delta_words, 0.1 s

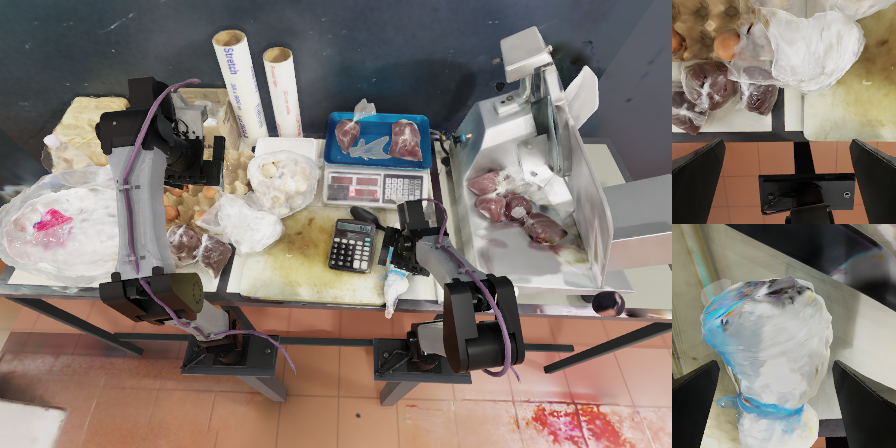R 155 861 410, -1 93 37, 96 11 -24, 81. L -300 579 474, 3 87 49, 100 0 -6, 87. Camera 892, -2 84 54, 100 2 0

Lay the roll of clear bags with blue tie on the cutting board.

R left 1 down 1 near 1 tipaway 0 close 40 L right 0
